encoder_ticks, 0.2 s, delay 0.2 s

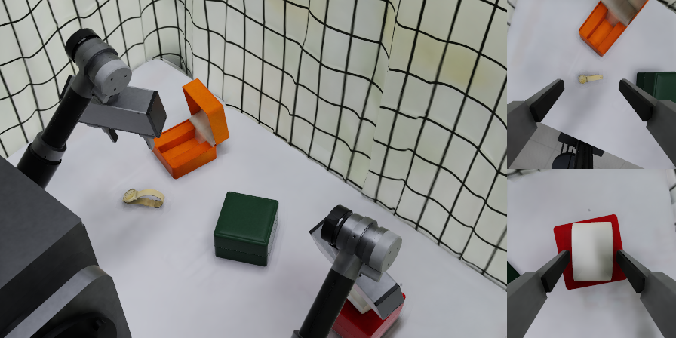R joints 114 -95 -96 -103 -11 109 17, 473 -263 116, 33 -9 -94, -26 -97 0, 54. L joints 59 108 108 104 -159 127 -35, 412 218 198, 23 11 -97, 43 -91 0, 64. Camera -55 -454 1092, 48 40 -78, 64 -77 0
3350,963,959,878,1928,3287,2243,54,2724,3277,3275,3234,238,3490,1654,64

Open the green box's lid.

3374,969,948,862,1935,3324,2250,54,2724,3277,3275,3234,238,3490,1654,64
